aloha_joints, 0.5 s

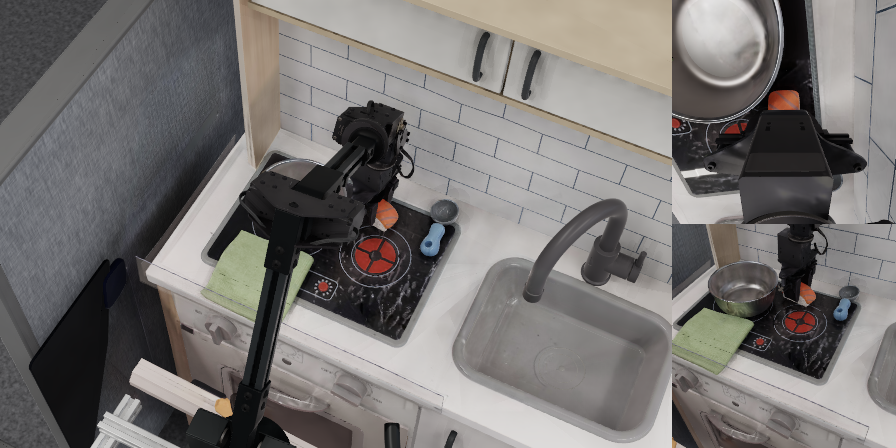R joints 5 33 -2 2 62 -78, 386 43 93, -2 0 -100, 99 -14 -2, 28. Camera -312 -254 1190, 49 25 -83, 47 -88 2
[0.089, 0.567, -0.032, 0.041, 1.083, -1.363, 0.50]

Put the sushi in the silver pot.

[0.060, 0.325, 0.137, 0.045, 1.150, -1.383, 0.00]
